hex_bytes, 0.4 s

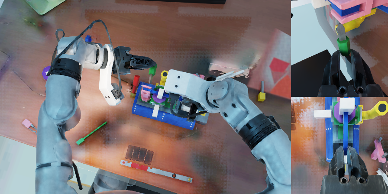R 94 852 189, -45 89 12, 28 1 96, 6. L 11 851 280, 89 46 4, -46 88 13, 16. Camera 961, 0 97 23, 100 0 0

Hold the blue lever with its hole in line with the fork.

7FC7FB7FE7F973F808F8A800800800800800800FFF
